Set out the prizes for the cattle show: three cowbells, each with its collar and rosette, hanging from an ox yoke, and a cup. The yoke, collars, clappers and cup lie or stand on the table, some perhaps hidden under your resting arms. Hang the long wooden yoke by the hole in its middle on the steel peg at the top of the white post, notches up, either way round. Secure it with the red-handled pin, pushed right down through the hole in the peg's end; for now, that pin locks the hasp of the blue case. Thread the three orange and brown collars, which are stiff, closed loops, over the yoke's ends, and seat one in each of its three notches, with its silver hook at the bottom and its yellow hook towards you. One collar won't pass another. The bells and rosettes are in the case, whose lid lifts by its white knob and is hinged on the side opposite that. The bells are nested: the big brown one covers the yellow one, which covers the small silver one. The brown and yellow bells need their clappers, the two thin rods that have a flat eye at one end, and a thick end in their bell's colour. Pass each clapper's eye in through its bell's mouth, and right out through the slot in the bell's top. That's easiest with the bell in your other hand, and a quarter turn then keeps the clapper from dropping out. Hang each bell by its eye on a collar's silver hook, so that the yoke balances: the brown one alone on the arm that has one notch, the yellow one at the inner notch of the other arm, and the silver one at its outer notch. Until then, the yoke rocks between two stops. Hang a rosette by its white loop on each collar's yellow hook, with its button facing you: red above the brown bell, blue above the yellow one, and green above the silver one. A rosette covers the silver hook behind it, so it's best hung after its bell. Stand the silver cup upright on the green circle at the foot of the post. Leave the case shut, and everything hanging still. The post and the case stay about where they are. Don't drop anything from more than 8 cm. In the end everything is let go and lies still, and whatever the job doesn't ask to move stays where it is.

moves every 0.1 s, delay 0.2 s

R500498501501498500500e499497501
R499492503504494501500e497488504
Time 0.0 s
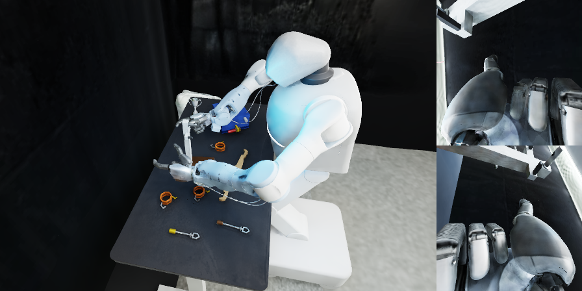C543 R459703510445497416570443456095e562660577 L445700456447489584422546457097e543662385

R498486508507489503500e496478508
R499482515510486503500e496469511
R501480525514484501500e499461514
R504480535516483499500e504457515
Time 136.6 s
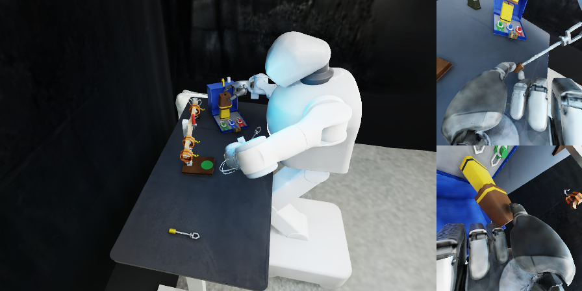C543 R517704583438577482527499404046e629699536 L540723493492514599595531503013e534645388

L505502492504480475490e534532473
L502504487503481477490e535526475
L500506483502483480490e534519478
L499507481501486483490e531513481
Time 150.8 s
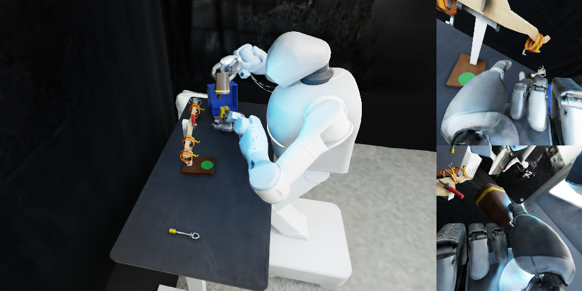C543 R507630500486533407598492483046e590667588 L498688499405507531532516593033e544665385

R498506504502501500490e504497503
R492525514507503499490e513488510
R487548527513504497490e523476517
R488566539520504494490e529464520
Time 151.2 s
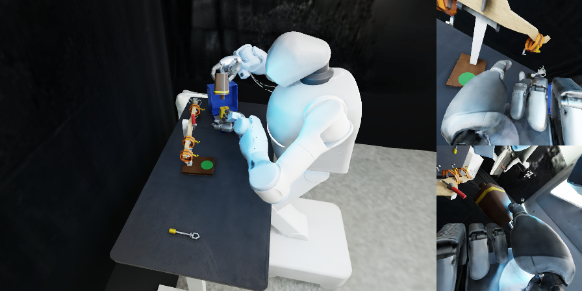C543 R505635503484538409598493480046e594663591 L498688499405507531532516593033e544665385

R494577549524503493490e529454519
R503579557526501492490e527447516
R513575560526498490490e521445511
R519562556523497489490e514449505
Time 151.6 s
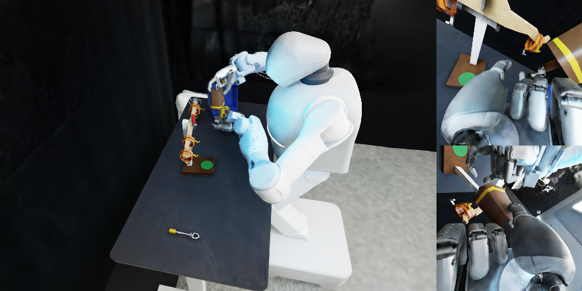C543 R503666524486567428596491473046e604647597 L498688499405507531532516593033e544665385

R519544545518497491490e507460501
R512522528511497495490e503474500
R506510509504499497490e500491500
R502502502
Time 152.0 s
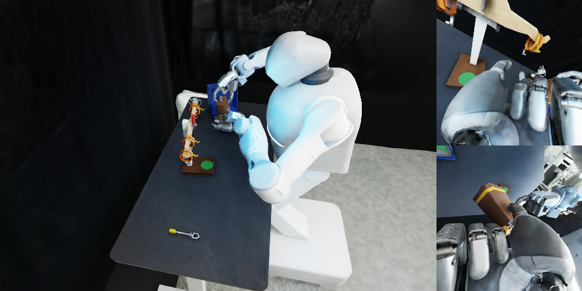C543 R510685542499585448596486475046e609630599 L498688499405507531532516593033e544665385

hold
hold
hold
R497501500499500501490e500505500
